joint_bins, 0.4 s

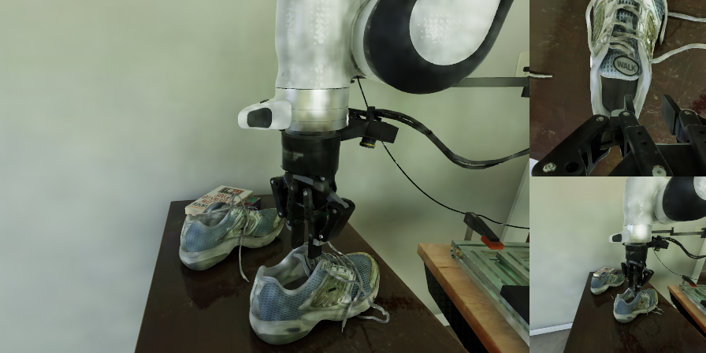R joints 12 -4 -13 -149 -3 144 -38, 434 -5 150, 0 0 -100, -64 77 0, 32. Camera 468 382 393, 6 -94 -34, -100 -6 0

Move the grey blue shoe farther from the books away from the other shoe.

125 129 126 130 128 126 132 254
